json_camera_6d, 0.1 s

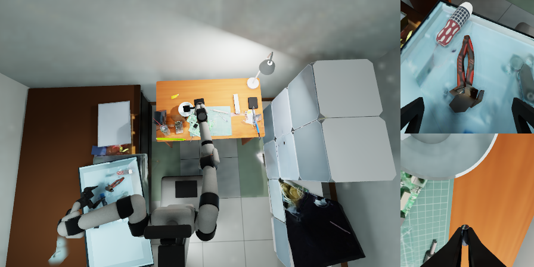R -5 -196 1442, -4 -23 97, -15 -96 -23, 6. L -629 370 1304, 56 -32 76, 63 76 -14, 82. Camera 1465, 0 -19 -98
{"right": {"position": [-0.005, -0.196, 1.442], "rotation": [-0.988, 0.157, 0.002, -0.153, -0.960, -0.234], "gripper": 0.006}, "left": {"position": [-0.629, 0.370, 1.304], "rotation": [0.537, -0.560, -0.631, 0.630, 0.764, -0.142], "gripper": 0.082}}

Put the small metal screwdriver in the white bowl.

{"right": {"position": [-0.085, -0.201, 1.441], "rotation": [-0.977, 0.209, -0.031, -0.186, -0.922, -0.340], "gripper": 0.000}, "left": {"position": [-0.629, 0.370, 1.304], "rotation": [0.537, -0.560, -0.631, 0.630, 0.764, -0.142], "gripper": 0.082}}
